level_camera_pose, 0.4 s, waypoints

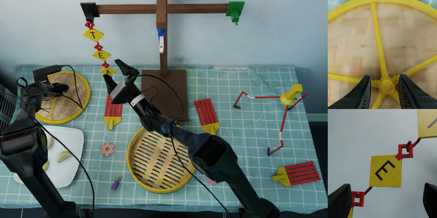R -187 710 473, -61 -22 76, 63 -71 30, 73. L -464 889 489, -16 86 48, 95 1 30, 27. Camera 949, -1 91 41, 100 1 0
R453678368439478576563429530073 L384722372484586548595501530027

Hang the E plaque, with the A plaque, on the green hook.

R453678368439478576563429530072 L384720372485587547595500530000
